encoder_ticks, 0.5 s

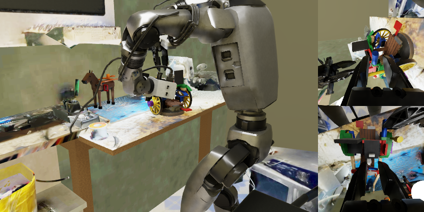R joints -125 -16 112 31 42 -23 74, 255 46 163, -16 -1 -99, 25 97 -5, 20. L joints -73 83 -112 -2 55 -28 58, 193 97 105, 12 -96 -25, 2 26 -97, 26. Camera -363 749 302, 64 -71 -29, -74 -67 0
629,1864,3321,2401,2529,1786,2886,20,1214,2998,773,2027,2672,1732,2710,26

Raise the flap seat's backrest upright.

629,1864,3321,2401,2529,1786,2886,21,1212,2996,776,2029,2672,1733,2713,20
